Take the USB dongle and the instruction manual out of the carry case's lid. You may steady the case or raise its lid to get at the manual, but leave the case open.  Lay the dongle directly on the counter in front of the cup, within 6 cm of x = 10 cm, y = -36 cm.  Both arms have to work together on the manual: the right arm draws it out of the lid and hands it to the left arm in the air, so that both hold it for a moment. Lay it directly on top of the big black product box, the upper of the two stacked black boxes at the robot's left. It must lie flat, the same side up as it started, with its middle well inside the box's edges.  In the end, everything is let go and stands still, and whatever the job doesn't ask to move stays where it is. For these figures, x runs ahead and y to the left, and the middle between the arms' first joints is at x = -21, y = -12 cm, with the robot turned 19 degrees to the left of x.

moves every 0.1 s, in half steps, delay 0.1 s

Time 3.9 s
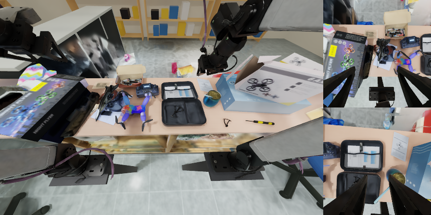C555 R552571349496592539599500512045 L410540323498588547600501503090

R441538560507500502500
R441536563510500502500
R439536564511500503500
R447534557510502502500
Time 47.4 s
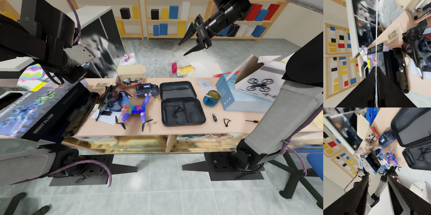C555 R523543352425566506552565445040 L408553330441556558555580479002

L403518442486468521499
L406516442486468521499
L406516445488468522499
L409514448491468522499
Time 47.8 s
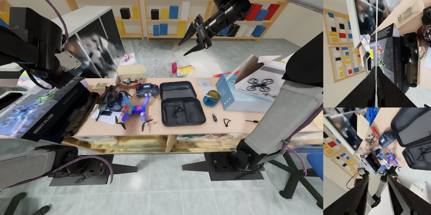C555 R523543352425566506552565445040 L394556324429555544553583482002

L414512451491470522499
L437504460494478517499
L448502467494482517499
L455504468494482514499
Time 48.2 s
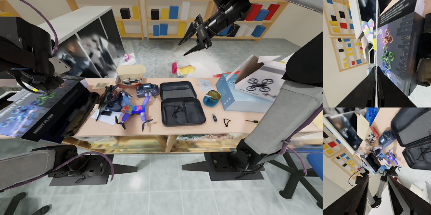C555 R523543352425566506552565445040 L383558319420551532549586485002

L456508467494482514499
L459510467492484512499
L466512472492486512499
L470512473493488510499
